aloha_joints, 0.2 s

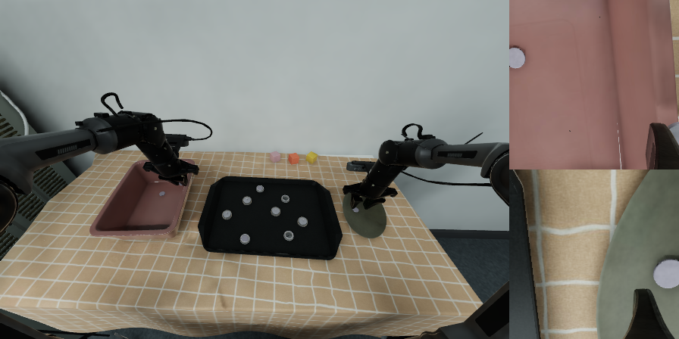R joints -6 108 -67 0 49 0, 354 -332 45, 6 -1 -100, -9 -100 0, 35. L joints -8 100 -76 0 55 -5, 385 229 129, 25 -3 -97, -11 -99 1, 19. Camera -2 13 534, 73 -1 -68, -1 -100 0
[-0.139, 1.746, -1.321, 0.003, 0.964, -0.085, 0.19, -0.096, 1.883, -1.168, 0.005, 0.863, 0.008, 0.35]

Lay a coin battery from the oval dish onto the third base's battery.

[-0.251, 1.727, -1.286, 0.016, 0.948, -0.122, 0.12, -0.096, 1.883, -1.168, 0.005, 0.863, 0.008, 0.35]
